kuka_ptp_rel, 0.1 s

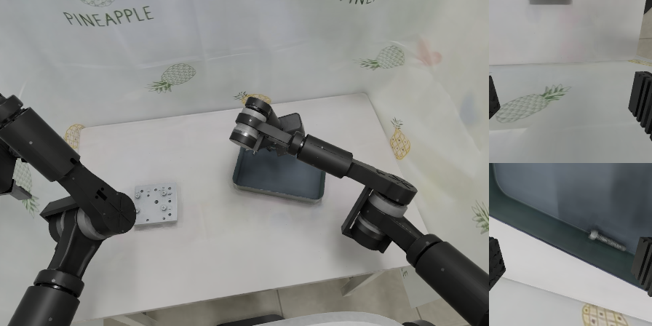R joints 154 -104 28 54 26 -108 54, 614 -170 91, 22 -34 -92, 8 94 -33, 80. L joints 10 108 60 81 -117 143 136, 462 397 349, -1 0 -100, -100 2 1, 80. Camera 73 37 943, 50 -9 -86, -17 -99 0

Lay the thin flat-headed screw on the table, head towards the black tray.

R: PTP_REL {A1 -0.48, A2 0.47, A3 3.94, A4 1.10, A5 2.43, A6 1.97, A7 4.13}
